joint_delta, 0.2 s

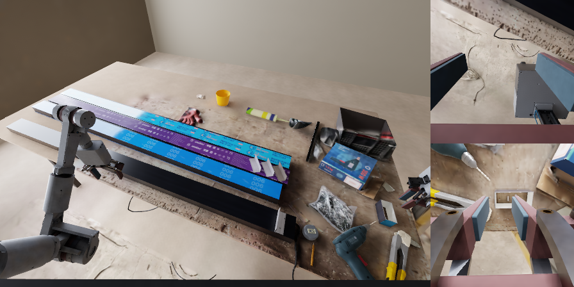R joints 129 -25 -105 -77 64 110 -74, 449 -702 165, 0 0 -100, 93 -38 0, 29. L joints -115 -85 103 -114 -12 134 -19, 533 410 192, 4 1 -100, 1 -100 -1, 78. Torso joints 644. Base. Camera 114 1 803, 71 0 -71, 0 -100 0

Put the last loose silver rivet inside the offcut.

done
